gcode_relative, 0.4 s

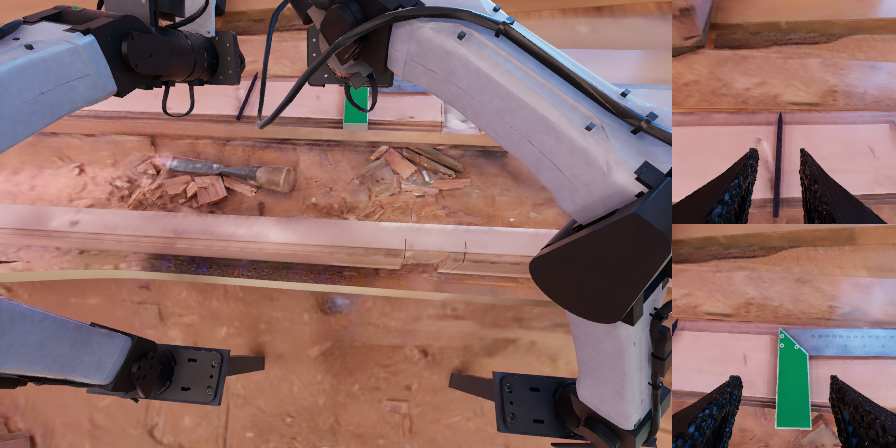R 441 36 197, 65 4 -76, 3 -100 -2, 66. L 466 229 174, 70 -11 -71, -7 -99 8, 34. Camera 46 12 569, 36 7 -93, 8 -100 -4

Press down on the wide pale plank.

T1 G91 G1 X0.5 Y1.1 Z0.8 A-0.2 B-0.1 C-0.1 S66.1
T2 G91 G1 X0.4 Y-0.5 Z0.8 A0.1 B-0.3 C-0.1 S33.9
